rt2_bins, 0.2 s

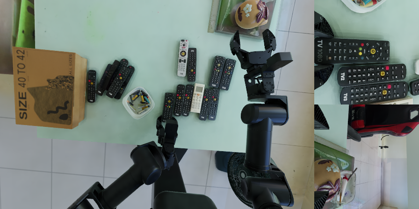R 582 -229 175, 95 14 -28, 14 -99 -1, 105. L 155 40 16, 42 -1 -91, -2 -100 0, 51. Camera 330 112 788, -13 -2 -99, 10 -100 0

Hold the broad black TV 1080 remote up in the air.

0 121 137 135 137 143 136 80 128 128 141 128 128 128 231
